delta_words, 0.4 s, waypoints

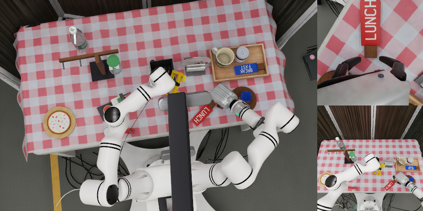R 254 1773 320, -11 99 -10, -72 0 70, 37, tips 2 71 130, 4 129 137, -8 89 82, -26 88 79, -46 93 78. L 62 1636 376, 81 58 -12, -50 78 38, 62, tips -3 56 133, -3 136 141, 9 85 83, 27 86 78, 45 93 75. Camera 1814, 0 99 17, 100 0 0

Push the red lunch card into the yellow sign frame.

R left 7 down 30 near 4 tipaway 0 open 7t500501500i500499500m500500500l500500500 L right 0 tipaway 0 close 45t500500500i500500500
